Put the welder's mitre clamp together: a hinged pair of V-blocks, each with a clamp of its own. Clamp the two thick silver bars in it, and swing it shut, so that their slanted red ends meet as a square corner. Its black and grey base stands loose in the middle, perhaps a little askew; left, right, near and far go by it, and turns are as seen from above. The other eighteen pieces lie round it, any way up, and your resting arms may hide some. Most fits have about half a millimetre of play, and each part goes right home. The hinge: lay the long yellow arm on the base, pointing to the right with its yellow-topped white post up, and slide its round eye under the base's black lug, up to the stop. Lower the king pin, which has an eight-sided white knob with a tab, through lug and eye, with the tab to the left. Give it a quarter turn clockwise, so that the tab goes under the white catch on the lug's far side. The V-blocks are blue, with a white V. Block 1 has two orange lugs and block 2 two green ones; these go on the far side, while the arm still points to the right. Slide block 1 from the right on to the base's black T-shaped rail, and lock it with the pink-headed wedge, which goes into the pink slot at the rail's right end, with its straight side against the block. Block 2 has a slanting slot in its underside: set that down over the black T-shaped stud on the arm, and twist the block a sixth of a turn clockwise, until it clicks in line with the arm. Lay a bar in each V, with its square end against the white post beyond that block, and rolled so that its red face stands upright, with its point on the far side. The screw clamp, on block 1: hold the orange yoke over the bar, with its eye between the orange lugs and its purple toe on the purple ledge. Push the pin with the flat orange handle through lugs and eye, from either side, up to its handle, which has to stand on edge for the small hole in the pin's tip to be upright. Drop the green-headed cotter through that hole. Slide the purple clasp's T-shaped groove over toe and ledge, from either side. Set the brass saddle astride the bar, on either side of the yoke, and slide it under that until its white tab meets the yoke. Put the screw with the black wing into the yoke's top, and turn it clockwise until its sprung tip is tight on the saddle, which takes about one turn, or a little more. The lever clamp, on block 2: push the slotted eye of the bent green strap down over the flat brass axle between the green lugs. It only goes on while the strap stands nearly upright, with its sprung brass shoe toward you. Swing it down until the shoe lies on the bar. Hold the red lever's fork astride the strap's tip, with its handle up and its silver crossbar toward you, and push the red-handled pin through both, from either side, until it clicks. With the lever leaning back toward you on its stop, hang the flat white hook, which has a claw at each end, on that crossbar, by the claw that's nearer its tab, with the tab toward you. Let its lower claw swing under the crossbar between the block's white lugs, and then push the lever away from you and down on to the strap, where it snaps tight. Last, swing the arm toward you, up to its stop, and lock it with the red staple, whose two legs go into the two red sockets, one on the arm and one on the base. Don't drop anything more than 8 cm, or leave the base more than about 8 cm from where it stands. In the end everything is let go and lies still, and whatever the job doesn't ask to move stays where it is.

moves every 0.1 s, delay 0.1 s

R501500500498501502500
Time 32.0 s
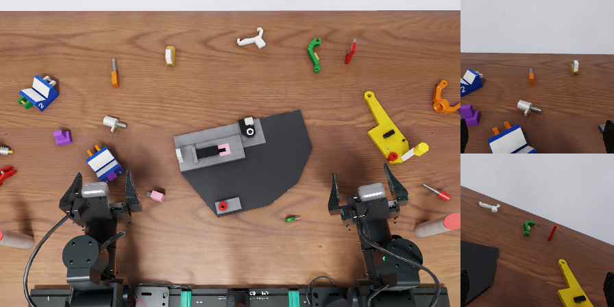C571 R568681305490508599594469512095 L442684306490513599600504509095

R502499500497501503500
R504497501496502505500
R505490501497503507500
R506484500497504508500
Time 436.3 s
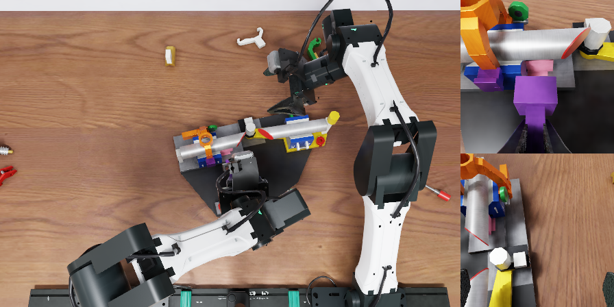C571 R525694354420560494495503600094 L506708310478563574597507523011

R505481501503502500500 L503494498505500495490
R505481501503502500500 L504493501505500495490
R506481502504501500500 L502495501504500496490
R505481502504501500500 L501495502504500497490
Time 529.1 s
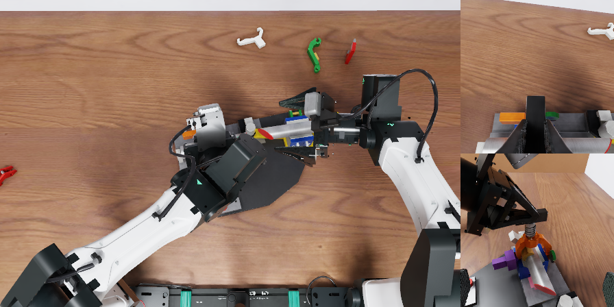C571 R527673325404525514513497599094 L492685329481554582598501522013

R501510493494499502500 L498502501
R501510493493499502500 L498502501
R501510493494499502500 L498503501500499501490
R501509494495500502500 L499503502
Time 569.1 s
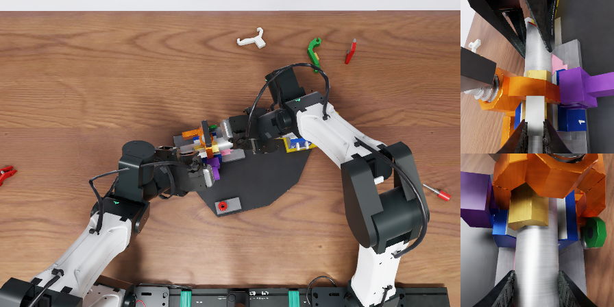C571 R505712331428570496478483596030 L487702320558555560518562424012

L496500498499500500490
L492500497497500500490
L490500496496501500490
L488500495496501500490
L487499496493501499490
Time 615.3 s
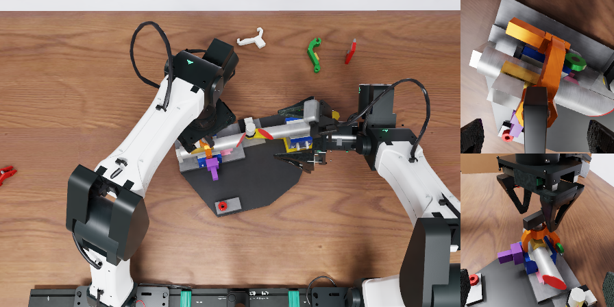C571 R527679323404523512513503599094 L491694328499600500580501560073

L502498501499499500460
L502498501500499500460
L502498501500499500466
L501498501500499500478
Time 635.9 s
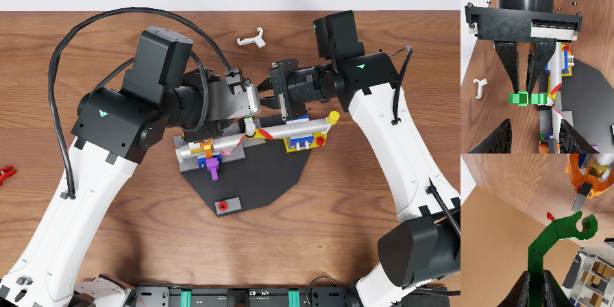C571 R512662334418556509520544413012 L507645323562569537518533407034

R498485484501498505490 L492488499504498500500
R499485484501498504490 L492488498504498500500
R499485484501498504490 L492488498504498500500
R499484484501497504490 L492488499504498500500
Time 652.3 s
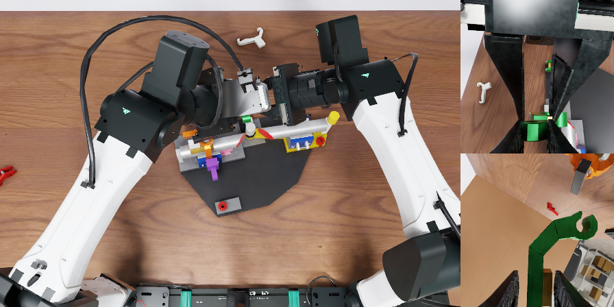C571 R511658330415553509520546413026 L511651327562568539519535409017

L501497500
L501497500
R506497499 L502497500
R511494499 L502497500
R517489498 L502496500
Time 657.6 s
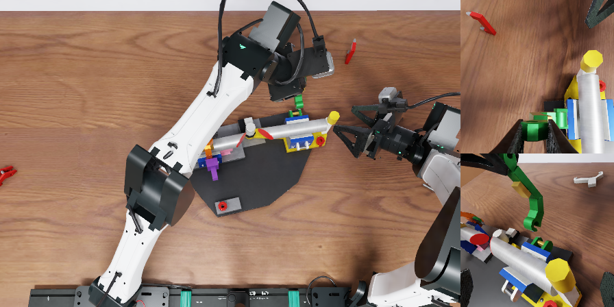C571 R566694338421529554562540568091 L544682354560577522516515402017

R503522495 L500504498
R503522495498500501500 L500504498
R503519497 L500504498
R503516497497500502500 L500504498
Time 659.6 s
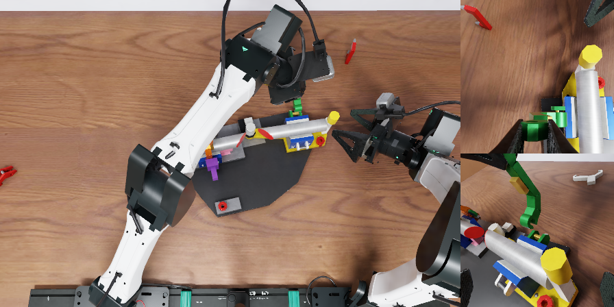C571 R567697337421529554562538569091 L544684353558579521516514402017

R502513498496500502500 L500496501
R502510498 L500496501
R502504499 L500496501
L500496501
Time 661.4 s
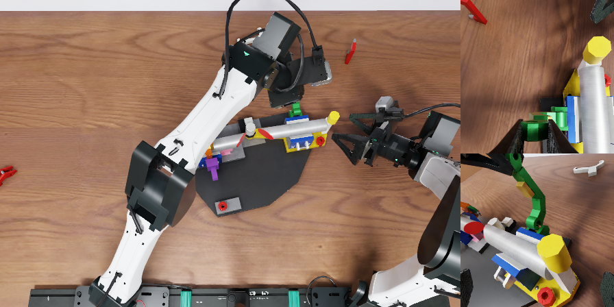C571 R567700336421529553561541568091 L545690354557579521516514402017

L499489499
L499489499
L500488499
L500488499
L500488499
L499488499
L499488499
L500489499
L500488499
L499488499
L500488499
L499488499
L500488499
L499489499
L500488499
L500488499
L499488499
L500488499
L499488499
L499488499
L500488499
L500491499
L499494499
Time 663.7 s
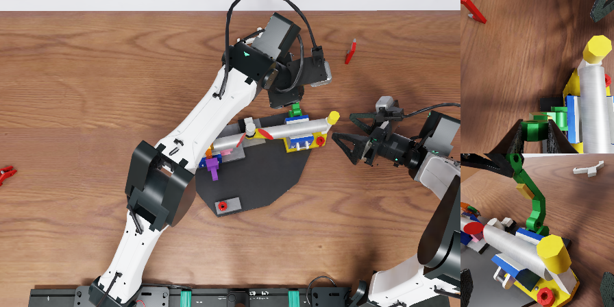C571 R567700336421529553561541568091 L545690354557579521516514402017

L499494499
L499495498
L500495499
L499494498
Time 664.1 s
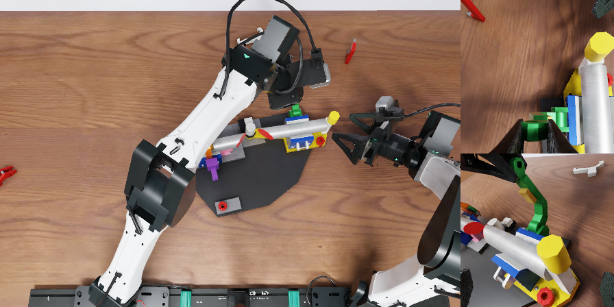C571 R567700336421529553561541568091 L545693354557579521516514402017

L499492498
L499490499
L500489499
L500490499
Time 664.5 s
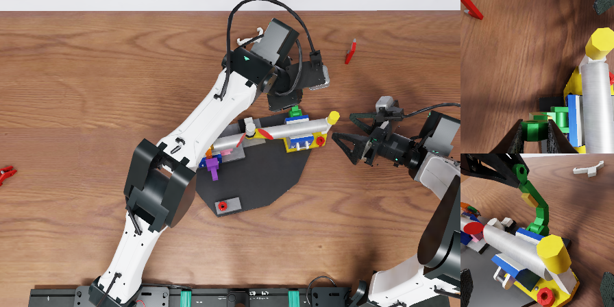C571 R567700336421529553561541568091 L545694353557579521516514402017

L499490499
L499490499
L499490499
L499490499
L499490499
L499490499
L500491499
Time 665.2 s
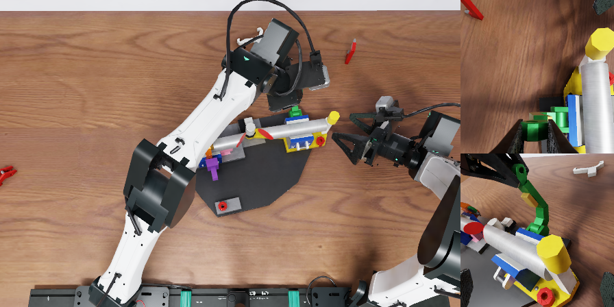C571 R567700336421529553561541568091 L544693353558579521516514402017

L500492499
L500495500
hold
hold
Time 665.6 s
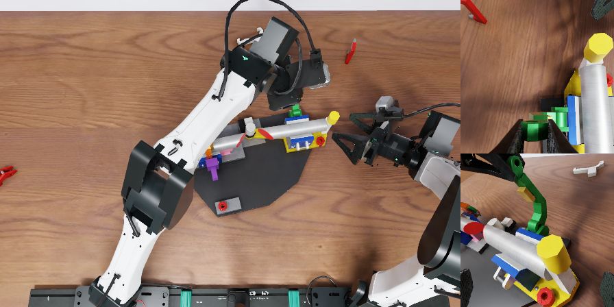C571 R567700336421529553561541568091 L544691353558578522516515402017

hold
L499505499500500501490
L498510499499500502490
L498512499
L497513499
L497515499498499503490
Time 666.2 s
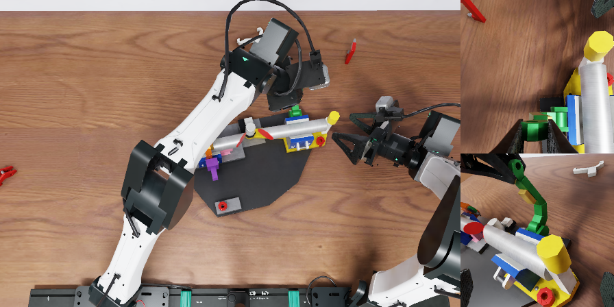C571 R567700336421529553561541568091 L544693353558579522516515402017

L496514499498499503490
L496515499498499504490
L495516499498499504490
L495518499498499504490
L496520499498499504490
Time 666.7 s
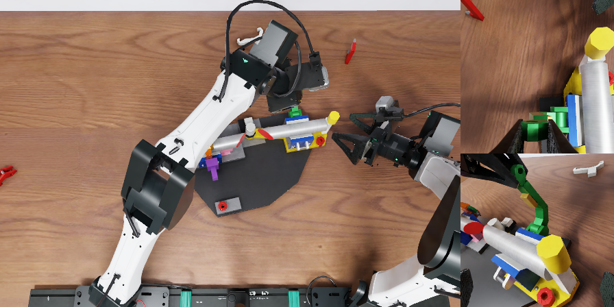C571 R567700336421529553561541568091 L544694353558579522516515402017

L496519499498499504490
L496519499498499504490
L496519499498499504490
L496519499497499504490
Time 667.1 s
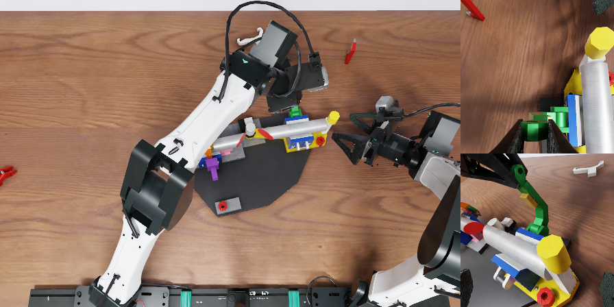C571 R567700336421529553561541568091 L544694353558578522516515403017

L496519499497499504490
L496519499497499504490
L496519499497499504490
L496519499497499504490
L496519499497499504490
L496519499498499504490
L496519499498499504490
L496518499497499504490
L498512497501499503490
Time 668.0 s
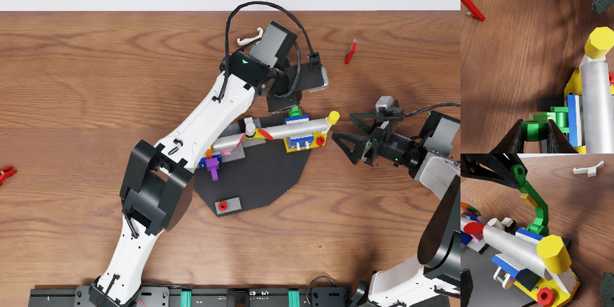C571 R567700336421529553561541568091 L544694353558578522516515403017

L500506496506499502490
L501501494509499502490
L503496494511499502490
L504494492515499503490
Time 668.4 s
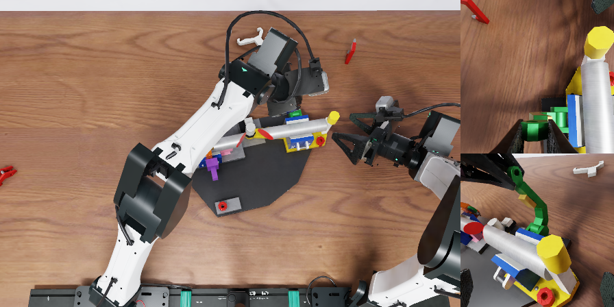C571 R567700336421529553561541568091 L544693352558576529517523404017

L504493490519499503490
L505492488522500504490
L505491488524500504490
L505492489523500504490
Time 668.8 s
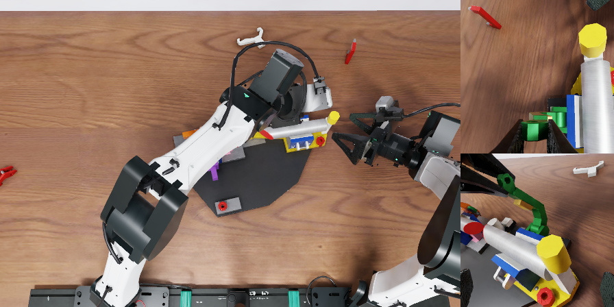C571 R567700336421529553561541568091 L545693348555570545517543412017

L504493489523500504490
L504493489522500503490
L504494490522500504490
L504493494515500503490
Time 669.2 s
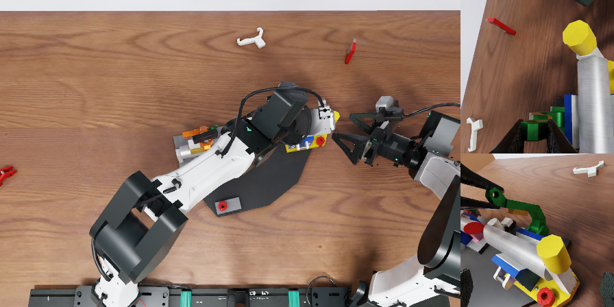C571 R567700336421529553561541568091 L546694344552562559516561422017

L503493495514500502490
L503493495514500501490
L503494495514500502490
L503494495514500502490
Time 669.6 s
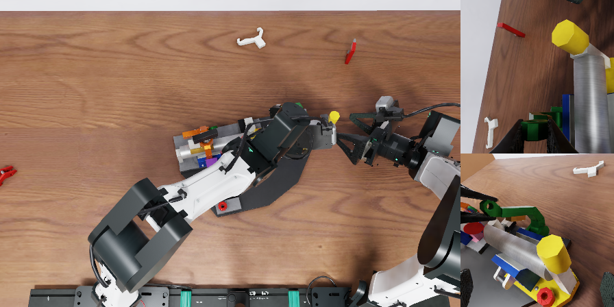C571 R567700336421529553561541568091 L546695341550553569514573433017

L503494495514500502490
L503494495514500502490
L502493497511500501490
L503492499508501501490
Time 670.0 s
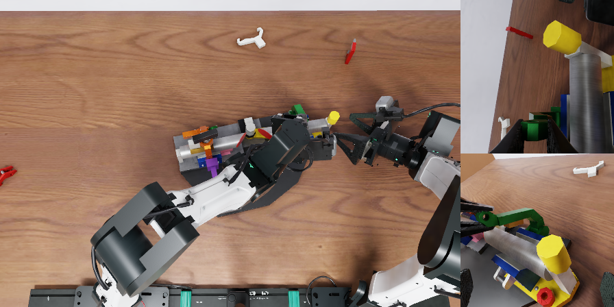C571 R567700336421529553561541568091 L547696339549545574512581443017

L503491501505501500490
L503491502504500500490
L503491502503500499490
L503491503503500499490
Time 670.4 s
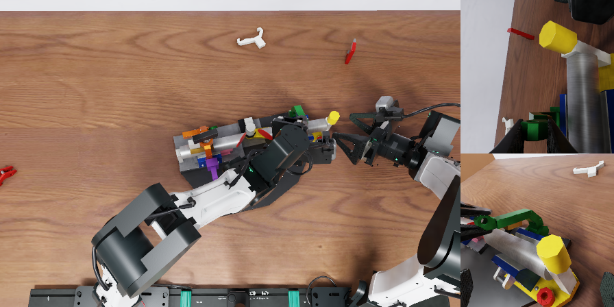C571 R567700336421529553561541568091 L547697338549545575511582444017

L503490503503500499490
L503490503503500499490
L503490503503500499490
L503490503503500499490
L503490503503500499490
L503490503503500499490
L503491503503500499490
L503491503503500498490
L503491503503500498490
L503491503502499498490
L503496500507499499490
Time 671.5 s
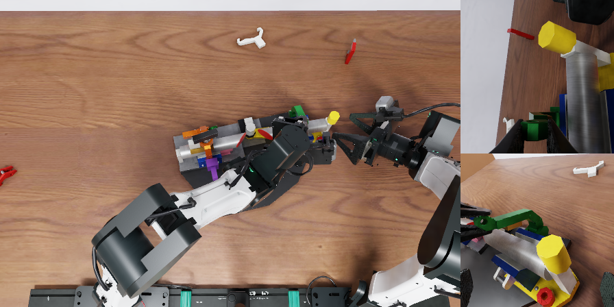C571 R567700336421529553561541568091 L547697338549545575510583444017

L503500497512499500490
L502505495515500502490
L501507494516500504490
L502505496511500504490
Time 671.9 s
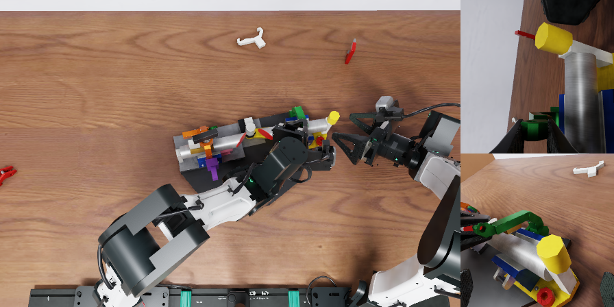C571 R567700336421529553561541568091 L547698336549534580510589456017

L501506496510500504490
L501506496509500503490
L500508496509500503490
L500507498507500503490
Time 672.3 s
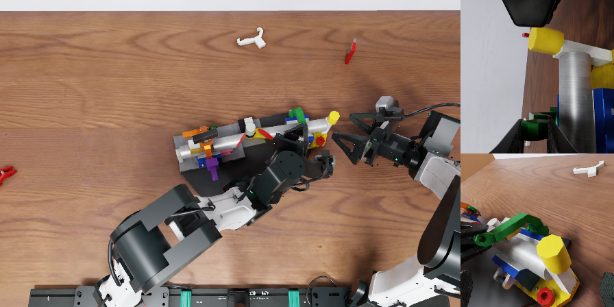C571 R567700336421529553561541568091 L547700335548527584508594466017

L500507498507500503490
L501507497509500503490
L501508496510500503490
L501509496511500504490
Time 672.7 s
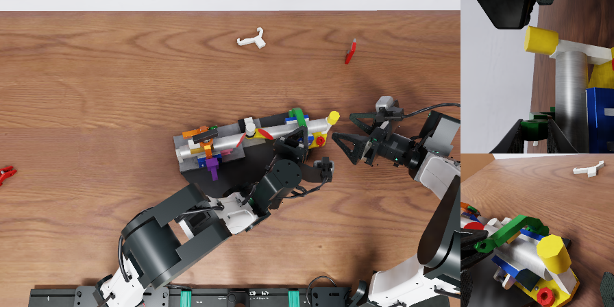C571 R567700336421529553561541568091 L547701334548519586507597475017

L501507498507500504490
L500505499504500503490
L500503500
L500503500
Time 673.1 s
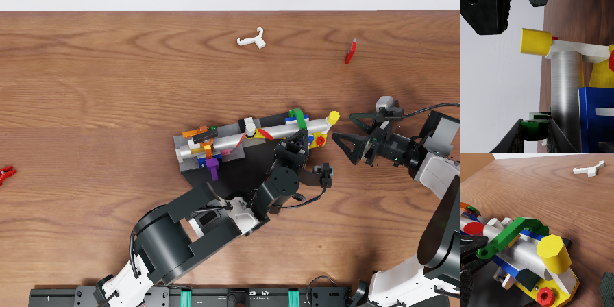C571 R567700336421529553561541568091 L548702333547516587504598480017

L500503500
L500503500
L500502500
L500502500
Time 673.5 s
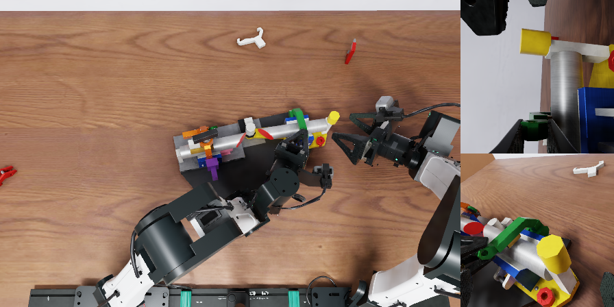C571 R567700336421529553561541568091 L548702333547515587504598481017

hold
L500502501
L500502501
hold
hold
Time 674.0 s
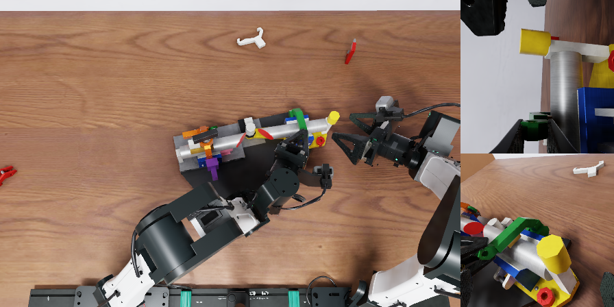C571 R567700336421529553561541568091 L548703333547515587504598481017

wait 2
L500504498499501501490
L501506496499501502490
L501506496499501502518
L501506496499501502518
L501506497498501502515
L501507497498501502500
L500507497
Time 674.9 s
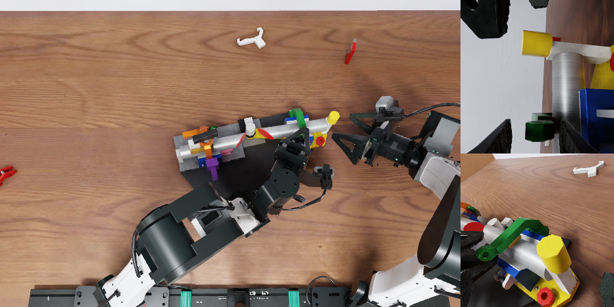C571 R567700336421529553561541568091 L548702333547514587504598482034

L500507497
R507502500501501498500 L496505491
R515503500501502496500 L492503484
R526504499502503491500 L490492476499502498500
R534504499504504487500 L491474472502503494500
R539505498506503482500 L496460473503505489500
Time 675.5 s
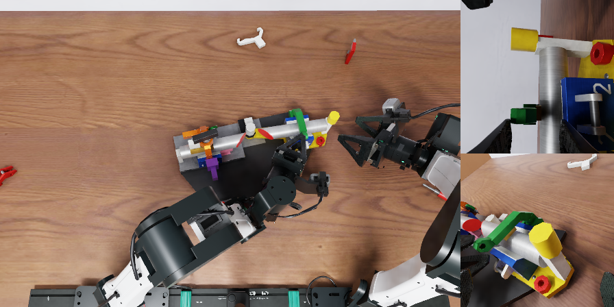C571 R573700334423533555564543563091 L546702327549514586503598482035

R540506496505502480500 L500454478503506486500
R540507495505500478500 L501453482502506485500
R528507498506499482500 L501468487500505489500
R529508495505497481500 L499467489499506487500
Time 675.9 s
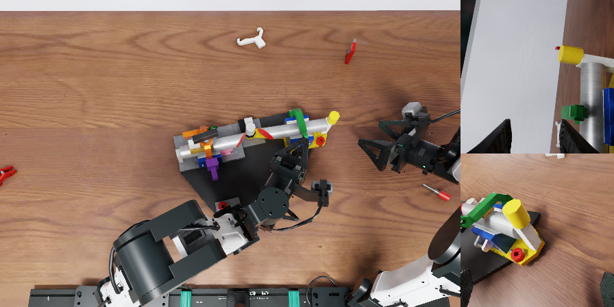C571 R585701332431543558572532561091 L546688322553503585515598487035

R531509489501497481500 L496464491498507484500
R535509489501497480500 L495460492498507482500
R538510488500496477500 L492457500497506480500
R538512486498495476500 L488460507494505479500
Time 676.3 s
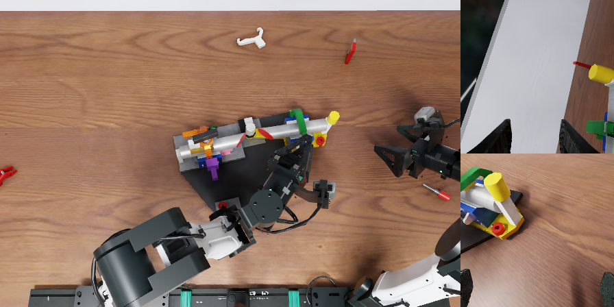C571 R594702329436552557575524562091 L545679320556496583527595487035

R532512487498495479500 L486469511494503482500
R532513487497494479491 L483472518492502482500
R532514485495493480491 L482475524490502482500
R531514486495494481495 L482474526490501482500
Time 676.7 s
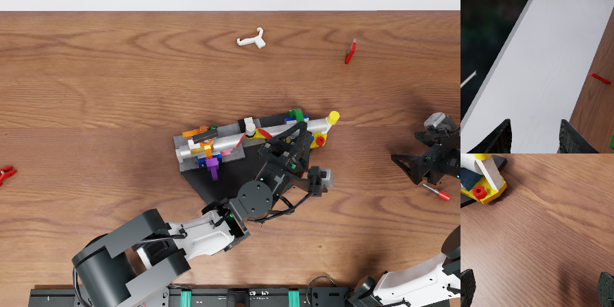C571 R605704324446566552576512564082 L540670325555492583543588481035

R531514485494494481486 L481469528491500480500
R530514483492494482486 L481469530491500480500
R531514483492494482493 L479472532491499480500
R532515482492494482487 L476475533490499481500
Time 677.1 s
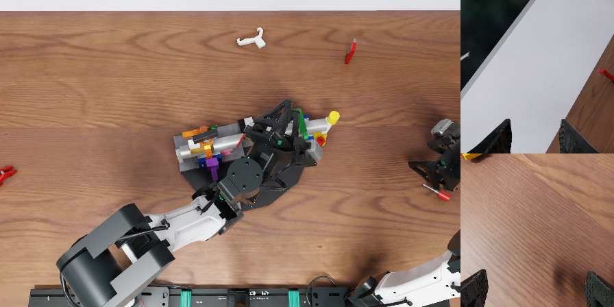C571 R614707320456577546574503567069 L533665336549492587557579475035

R531515480491494483487 L475477533490498481500
R531515479490493484494 L473476534490498481500
R531514476489493484487 L472476533491497481500
R531514474488492485488 L471478532491497481500
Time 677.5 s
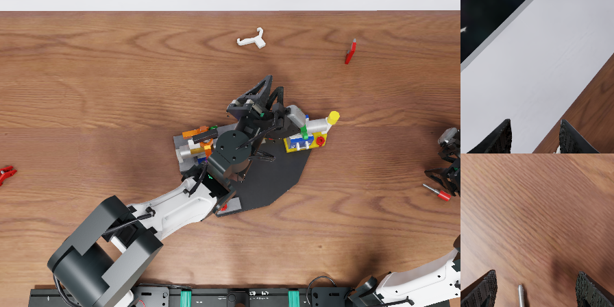C571 R623710314466586538571498570050 L525664348542496590568567471035

R530513472488491486494 L470479531491497481500
R522510479491493489500 L479481521494499485500
R518509480492493491500 L478482520494498485500
R515507480492493492500 L475485522493498485500
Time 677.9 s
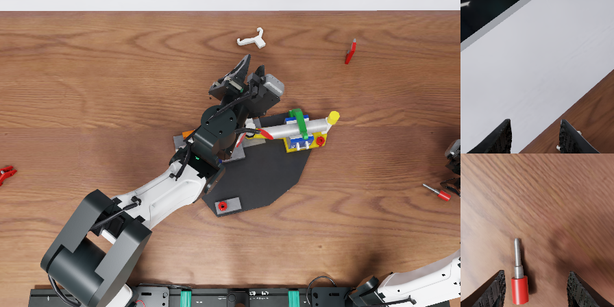C571 R630713308472592528566497575044 L517662356537499593577556470035

R517507478491492493500 L467485528492496484500
R513506482492494494500 L475485521494497487500
R511506485494494495500 L475487520494497487500
R508505486494495496500 L474491521493497486500
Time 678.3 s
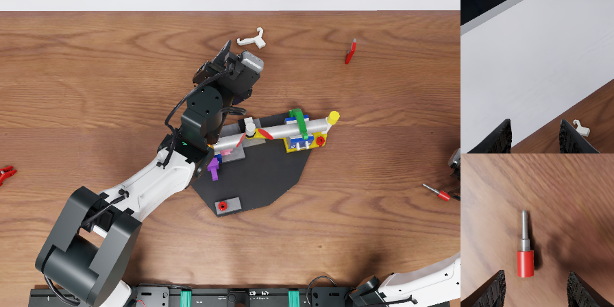C571 R634714303475594522562498578044 L508661364531503595584545471035

R508505486494495497500 L465491526491495485500
R507504489495496497500 L473492519493496488500
R505503493496497498500 L474495518494496487500
R504502495497498498500 L472498519493496487500
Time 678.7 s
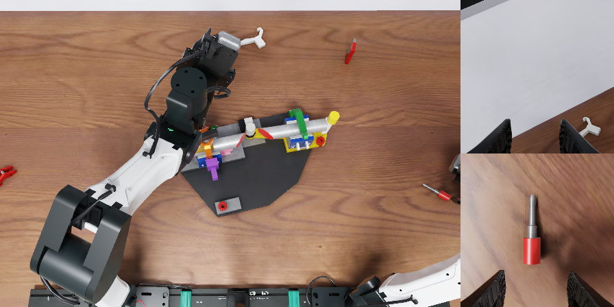C571 R635714301476595518560500580044 L498660370524507597590535475035

R503502495497498498500 L463500523491494485500
R503503495497498498500 L472501518493496488500
R503502496498499499500 L473503517492496488500
R502502496 L470506517491495487500
